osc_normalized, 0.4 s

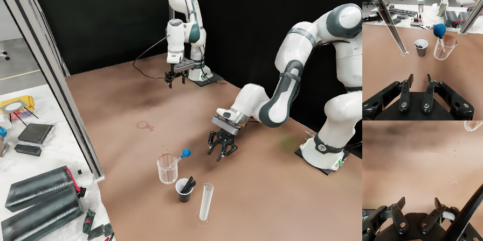R 407 -188 217, 0 0 -100, 100 1 0, 88. L 511 291 124, 62 11 -77, 17 -98 0, 46. Camera 924 659 789, -41 -64 -65, -84 54 0

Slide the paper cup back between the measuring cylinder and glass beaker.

[0.000, 0.000, 0.000, 0.000, 0.000, 0.000, -1.00, -0.046, -0.009, 0.115, -0.019, 0.098, 0.002, -0.99]
